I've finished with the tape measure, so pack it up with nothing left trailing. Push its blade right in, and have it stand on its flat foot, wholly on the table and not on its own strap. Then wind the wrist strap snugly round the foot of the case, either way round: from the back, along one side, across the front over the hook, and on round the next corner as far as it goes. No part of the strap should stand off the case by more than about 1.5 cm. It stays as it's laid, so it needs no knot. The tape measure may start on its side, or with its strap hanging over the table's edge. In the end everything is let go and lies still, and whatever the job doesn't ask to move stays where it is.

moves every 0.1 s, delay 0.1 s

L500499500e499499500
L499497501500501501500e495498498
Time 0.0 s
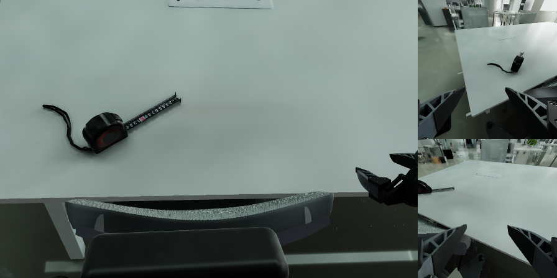C559 R593681344464560571590502543079e579665234 L396676336528559576593501465081e427669234

L498494503501503503500e489495497
L498492504501505504500e483492495
L498490505501506505500e478489494
L499488507501507506500e474486493
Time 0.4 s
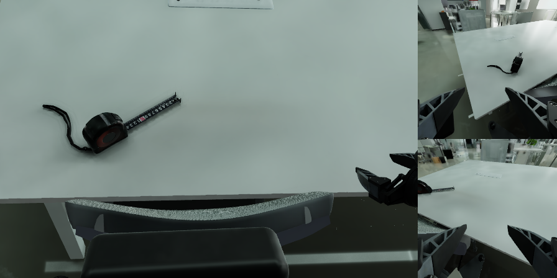C559 R593681344464560571590502543079e579665234 L396673338530558576591506460081e421666233

L501487508500509507500e470482493
L503486508500510507500e467478494
L505485509500510507500e465474494
L507486510499511507500e463469495
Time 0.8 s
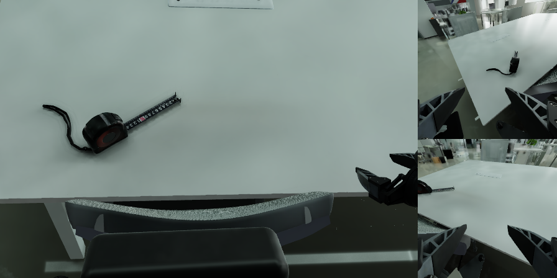C559 R593681344464560571590502543079e579665234 L397665341534559573585515449081e409658231

L511487510499513506500e462464498
L514489510498513505500e463460501
L517492510496512505500e465456504
L520494510495512505500e467452509
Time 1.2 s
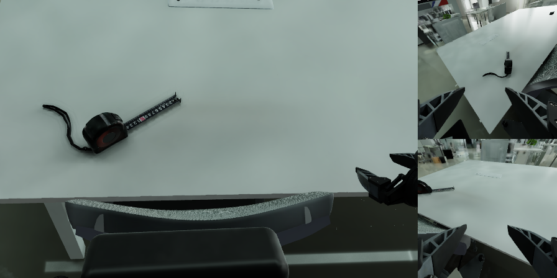C559 R593681344464560571590502543079e579665234 L402659346542562566573521435081e394643231

L522496509494512504500e470448513
L523499509493511503500e474446517
L525503509493510502500e479445522
L526506508492509502500e484445526
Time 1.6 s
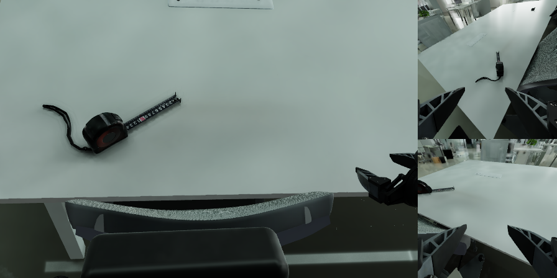C559 R593681344464560571590502543079e579665234 L413655351549568554560519422081e382621238

L526510507490507502500e490445531
L525512507490505502500e496446535
L525516507490504502500e502449538
L523517508490502503500e508451541
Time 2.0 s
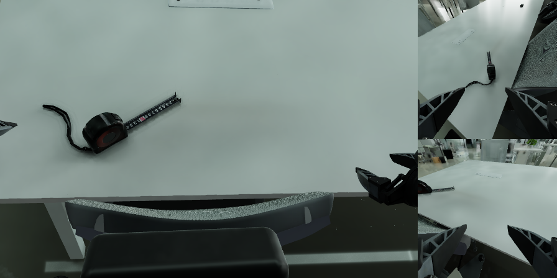C559 R593681344464560571590502543079e579665234 L425658354553574541552509415081e379599251

L521519508490501504500e513455543
L520522507490500504500e518461544
L518524507491499504500e522466544
L516524507492498505500e526470543
